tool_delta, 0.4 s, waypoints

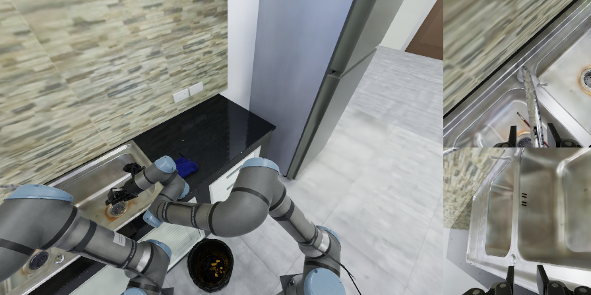R -497 751 386, -84 45 -30, 33 87 36, 26. L -961 601 359, -1 94 34, 100 0 3, 34. Camera 872, -2 73 68, 100 3 0

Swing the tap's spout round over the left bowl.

R500500500500500500499 L500500498
